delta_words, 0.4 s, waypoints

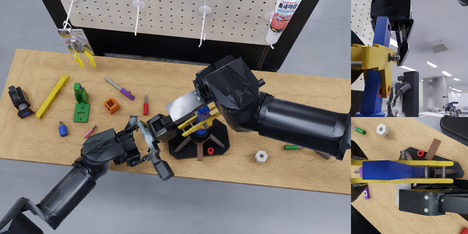R 129 843 359, 21 97 11, -45 0 89, 29. L 45 868 356, 84 -35 42, 32 94 15, 20. Camera 1164, 0 93 36, 100 0 0

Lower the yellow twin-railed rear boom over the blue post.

R right 1 down 11 tipnear 4 tipleft 8 close 29 L left 1 up 1 near 2 tipnear 4 tipleft 8 close 20
